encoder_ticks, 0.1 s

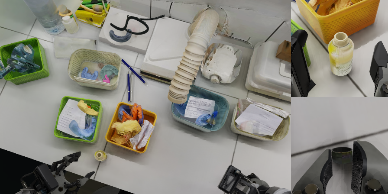R joints 13 -15 -58 -121 -42 -8 19, 241 -220 18, 15 45 -88, 95 -31 0, 18. L joints 140 -75 -101 -105 102 -33 46, 181 219 85, 78 -61 -12, -61 -79 0, 55. Camera 210 48 891, 25 7 -97, 26 -97 0
2201,1874,1389,668,1570,1961,2266,18,3639,1191,901,855,3211,1668,2574,55

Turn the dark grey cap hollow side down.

2219,1823,1410,629,1632,2008,2404,0,3639,1191,901,855,3211,1668,2574,54
